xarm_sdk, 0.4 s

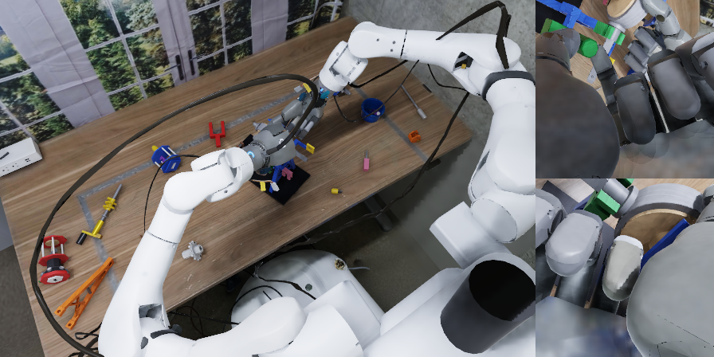R 513 -74 205, -28 89 -36, -11 34 93, 77, tips -69 -111 238, -70 -206 237, -24 -130 145, -1 -129 144, 15 -132 138. L 419 0 269, 49 -1 -87, 29 -94 17, 12, tips -51 158 218, -52 178 219, -26 152 124, -7 162 127, 13 158 114. Camera -15 290 1093, 42 -27 -87, -54 -84 0
right.set_servo_cartesian([512.9, -73.9, 205.1, 111.2, 0.2, -162.5])
right.set_gripper_position(690)
right.move_thumb(-69.3, -111.3, 237.8)
right.move_index(-70.3, -206.3, 236.9)
right.move_middle(-24.3, -130.2, 144.8)
right.move_ring(-1.3, -129.1, 144.3)
right.move_little(15.1, -131.5, 138.4)
left.set_servo_cartesian([419.4, -0.4, 268.7, 168.9, -27.2, 22.3])
left.set_gripper_position(105)
left.move_thumb(-51.0, 158.0, 218.2)
left.move_index(-52.0, 178.2, 218.6)
left.move_middle(-25.7, 152.1, 124.4)
left.move_ring(-7.4, 162.0, 127.1)
left.move_little(13.5, 157.7, 113.7)

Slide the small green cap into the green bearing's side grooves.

right.set_servo_cartesian([511.4, -74.4, 202.1, 111.3, -0.1, -162.4])
right.set_gripper_position(318)
right.move_thumb(-69.4, -110.8, 237.8)
right.move_index(-70.1, -205.9, 236.9)
left.set_servo_cartesian([428.1, -55.1, 274.5, 176.0, -29.3, 18.8])
left.set_gripper_position(0)
left.move_thumb(-50.9, 158.0, 218.1)
left.move_index(-51.9, 177.9, 218.5)
